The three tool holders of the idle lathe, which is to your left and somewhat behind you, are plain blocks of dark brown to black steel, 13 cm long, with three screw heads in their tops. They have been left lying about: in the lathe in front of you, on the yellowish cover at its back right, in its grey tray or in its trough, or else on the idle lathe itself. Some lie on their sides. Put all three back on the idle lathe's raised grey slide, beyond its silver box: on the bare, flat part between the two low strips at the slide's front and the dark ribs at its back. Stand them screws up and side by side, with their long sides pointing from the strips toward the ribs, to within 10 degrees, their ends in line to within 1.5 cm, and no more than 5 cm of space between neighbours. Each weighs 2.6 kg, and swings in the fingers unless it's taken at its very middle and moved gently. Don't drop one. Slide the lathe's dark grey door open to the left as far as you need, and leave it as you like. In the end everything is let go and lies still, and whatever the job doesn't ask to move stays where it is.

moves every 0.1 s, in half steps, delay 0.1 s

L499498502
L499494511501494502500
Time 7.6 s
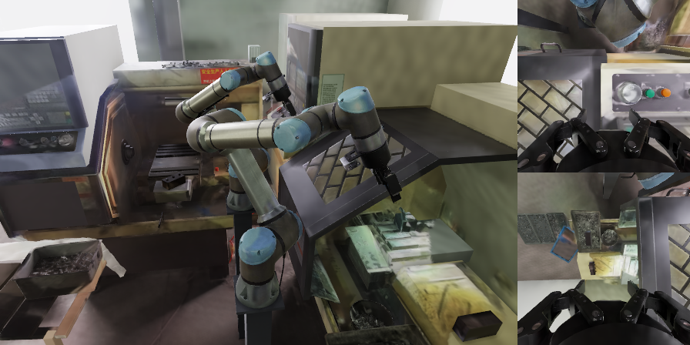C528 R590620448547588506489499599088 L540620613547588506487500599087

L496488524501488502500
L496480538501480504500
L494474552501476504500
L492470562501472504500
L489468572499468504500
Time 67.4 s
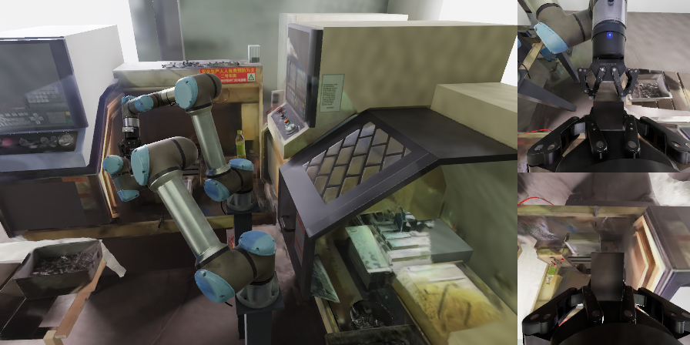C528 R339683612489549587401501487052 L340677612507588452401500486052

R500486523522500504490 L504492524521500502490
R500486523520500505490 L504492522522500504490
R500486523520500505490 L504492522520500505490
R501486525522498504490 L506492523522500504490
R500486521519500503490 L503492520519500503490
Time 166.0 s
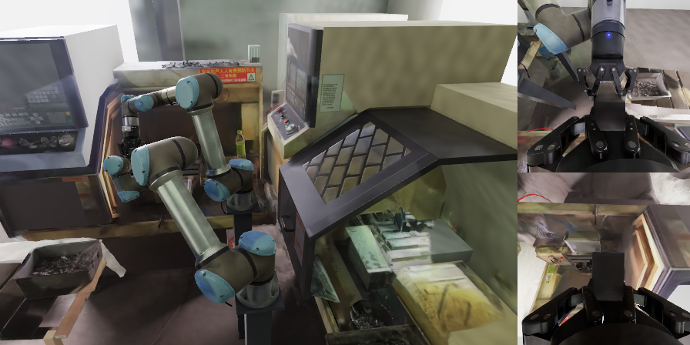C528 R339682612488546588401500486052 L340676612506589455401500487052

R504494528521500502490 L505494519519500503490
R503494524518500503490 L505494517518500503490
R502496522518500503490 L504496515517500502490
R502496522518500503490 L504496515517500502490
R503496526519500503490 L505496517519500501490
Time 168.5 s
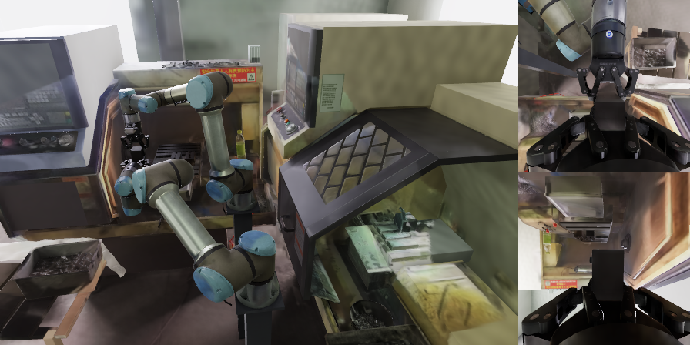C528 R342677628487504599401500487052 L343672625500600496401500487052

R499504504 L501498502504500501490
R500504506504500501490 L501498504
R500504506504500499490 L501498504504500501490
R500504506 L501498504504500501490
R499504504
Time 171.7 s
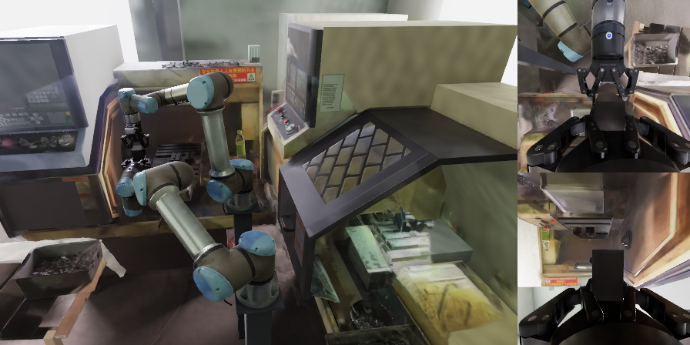C528 R342677629487500599401500487063 L343671626500600500401500487052

R499502498500500500518 L499494502
R499500498500500500506 L499494502
L497494503
L497494503
L496494507
L496496514
L494494522
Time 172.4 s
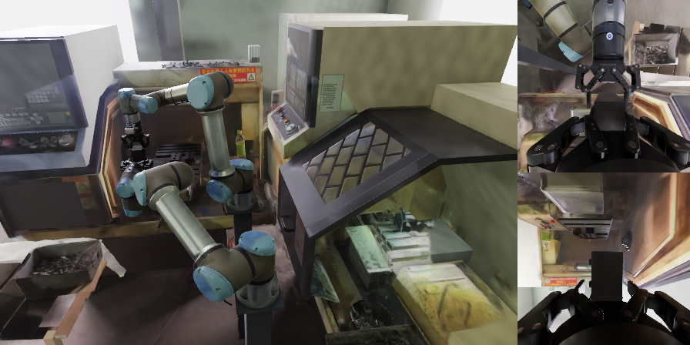C528 R342677629487500599401500487088 L343671627500600500401500487052

L493496529
L492492531
L495494533
L493494533
L493496535
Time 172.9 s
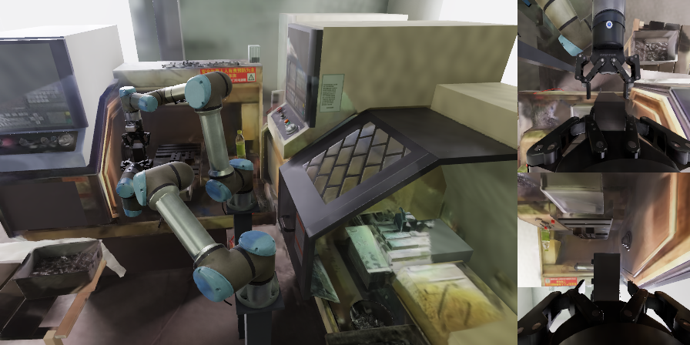C528 R342677629487500599401500487088 L342671632500600500401500487052

L495498535
L497498534
L499502534
L499502534
L501508533
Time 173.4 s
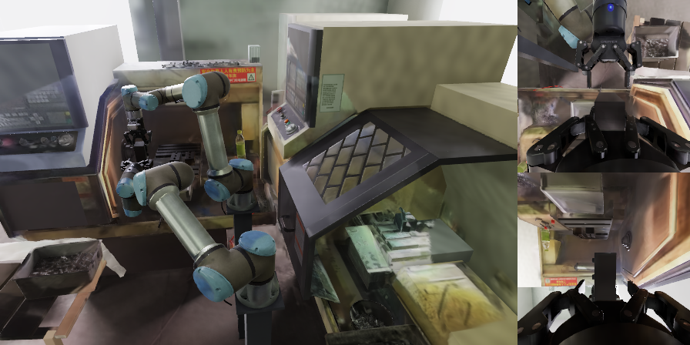C528 R342677629487500599401500487088 L342671639500600500401500487052

L503510532
L504512530
L507516527
L508518523
L510520522
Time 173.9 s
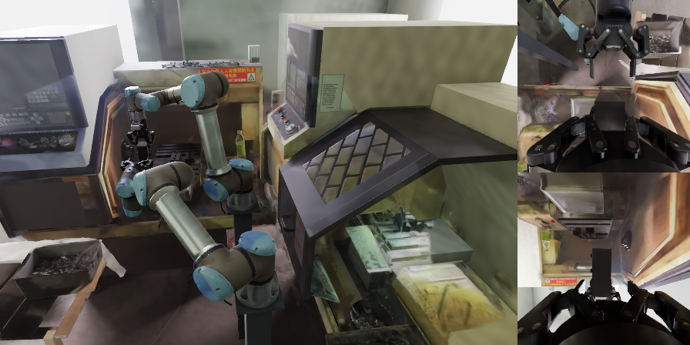C528 R342677629487500599401500487088 L343674645500600500401500487052

L512520520
L512522520
L512522520
L512522520
L512522520
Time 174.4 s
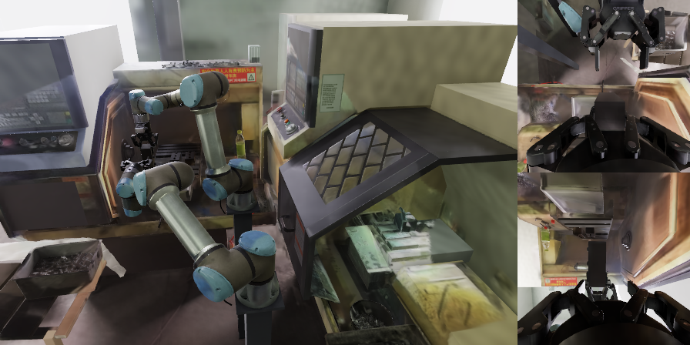C528 R342677629487500599401500487088 L346679649500600500401500487052

L512522520
L512522520
L512522520
L512522520
L510522520
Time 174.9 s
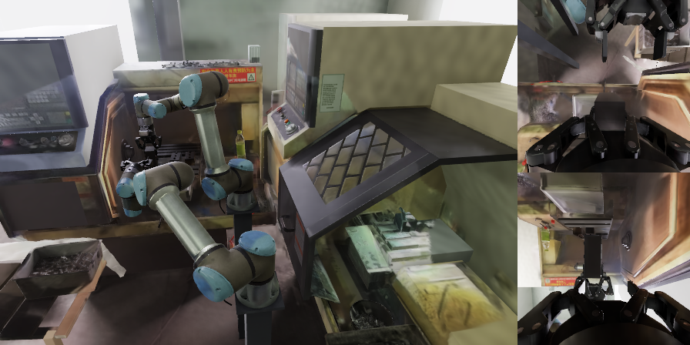C528 R342677629487500599401500487088 L349685653500600500401500487052

L510520520
L512522520
L512522522
L512522520
L510520520
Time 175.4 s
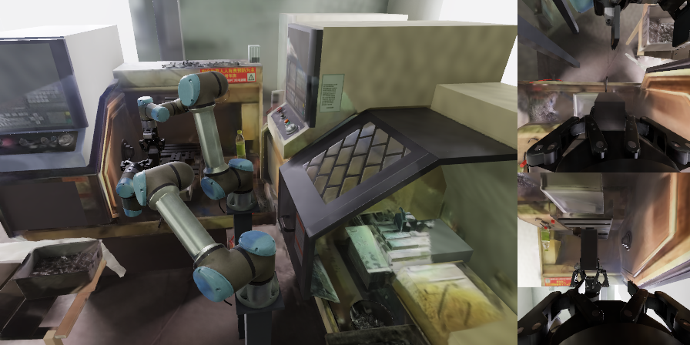C528 R342677629487500599401500487088 L352690657500600500401500487052

L512522520
L512522522
L512522520
L512522520
L512522520
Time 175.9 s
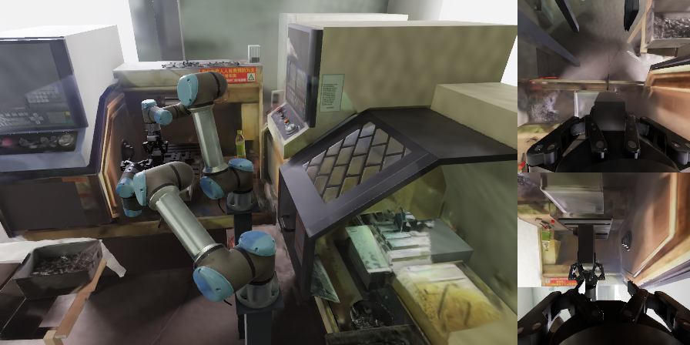C528 R342677629487500599401500487088 L355695661500600500401500487052

L512522520
L512522520
L512522520
L512522520
L512522520
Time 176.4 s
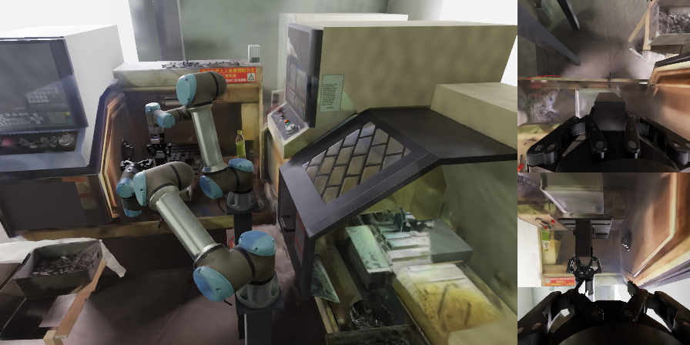C528 R342677629487500599401500487088 L358700665500600500401500487052

L512522520
L512522522
L512522520
L512522520
L512522520
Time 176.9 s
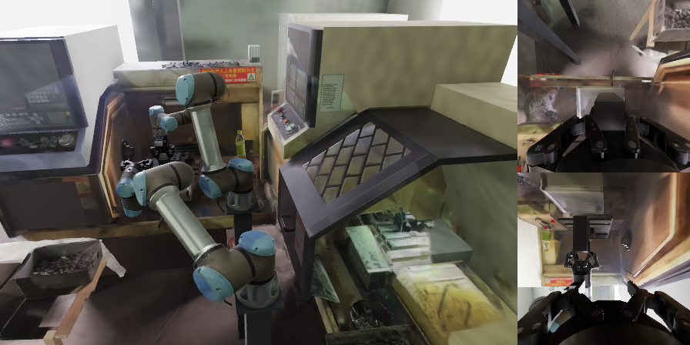C528 R342677629487500599401500487088 L361706669500600500401500487052

L512522520
L512524520
L511524516
L508522514
L505516511
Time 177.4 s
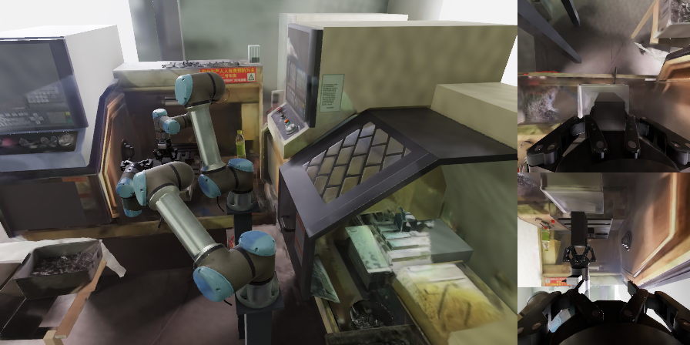C528 R342677629487500599401500487088 L364711672500600500401500487052

L503516510
L503516510
L504518507
L502510508
L501510504
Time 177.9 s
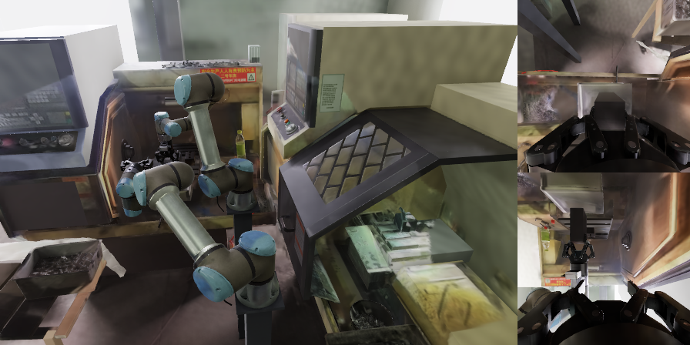C528 R342677629487500599401500487088 L365715674500600500401500487052

L502510506
L502512506
L502512506
L499510504
L499510504
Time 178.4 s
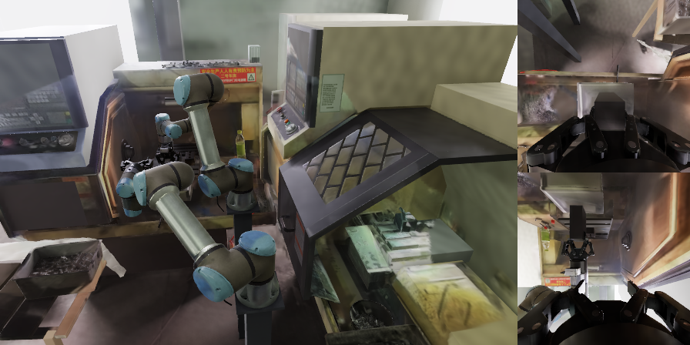C528 R342677629487500599401500487088 L365718674500600500401500487052

L499508502
L501508502
L501506502
L499506504
L499504504
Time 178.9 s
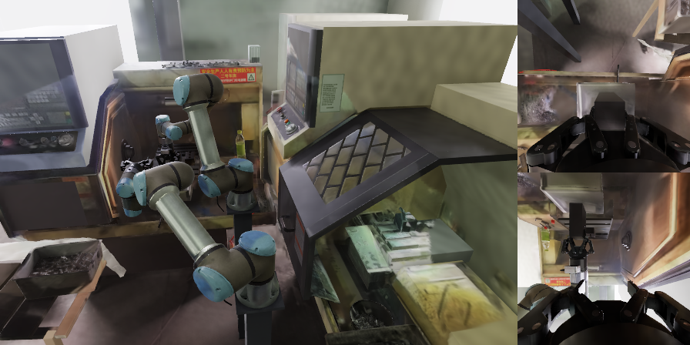C528 R342677629487500599401500487088 L365720674500600500401500487052

L499504504
L499504504
L499504502
L499504502
L499504502
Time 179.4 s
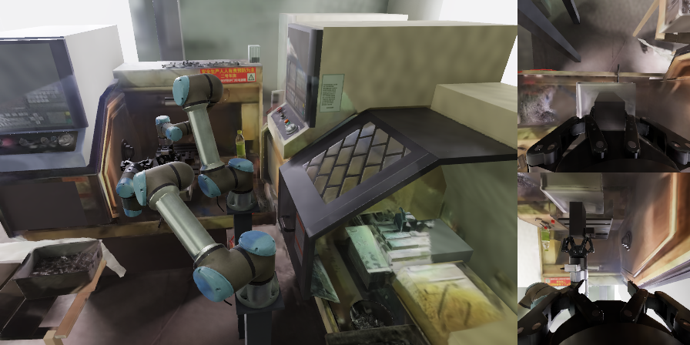C528 R342677629487500599401500487088 L365721674500600500401500487052

L499506502
L501506502
L499504502
L499504502
L499504502
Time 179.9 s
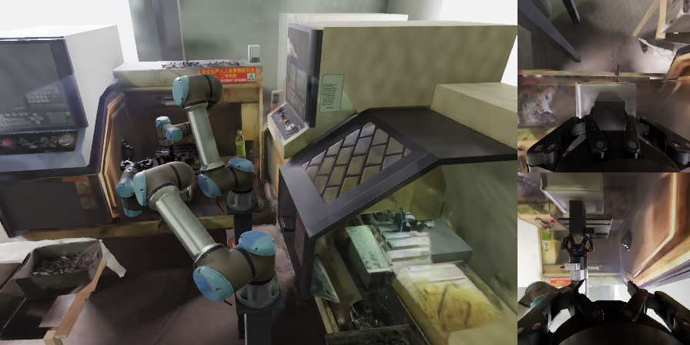C528 R342677629487500599401500487088 L365722674500600500401500487052

L499502502
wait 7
L499500502
L499502502
L499504502
L499504502
L499504502
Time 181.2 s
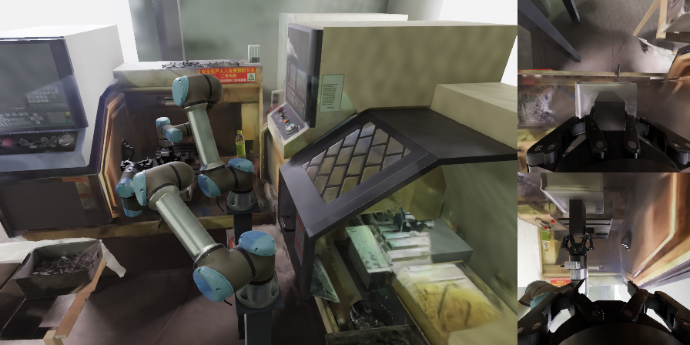C528 R342677629487500599401500487088 L365723674500600500401500487052

L499504502
L499504502
L499504502
L499504502
L499504502
